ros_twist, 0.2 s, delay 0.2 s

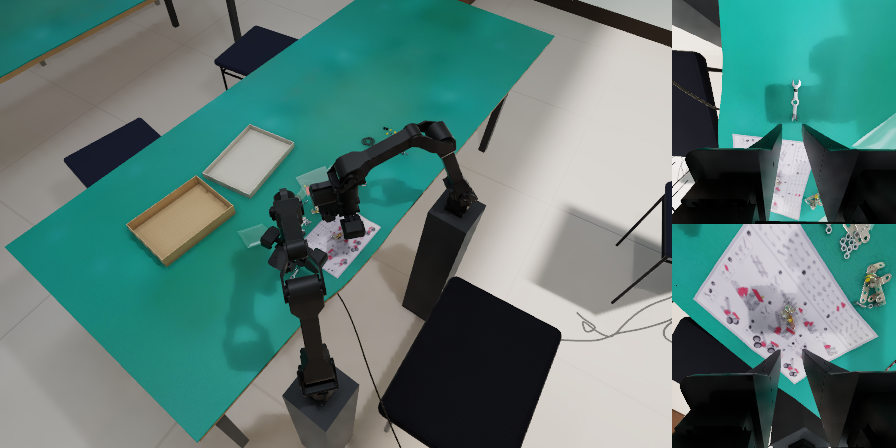R 219 -59 68, -2 -3 -100, 74 -67 0, 24. L 259 139 68, -1 1 -100, 99 11 -1, 22. Camera -214 568 1156, 35 -45 -82, -80 -60 -1

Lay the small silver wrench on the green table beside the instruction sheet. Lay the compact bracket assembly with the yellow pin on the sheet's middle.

right_twist: {linear: {x: -0.003, y: -0.005, z: 0.009}, angular: {x: 0.00, y: 0.00, z: 0.00}}
right_gripper: {position: 0.024}
left_twist: {linear: {x: -0.002, y: 0.001, z: 0.007}, angular: {x: 0.01, y: 0.01, z: 0.00}}
left_gripper: {position: 0.024}
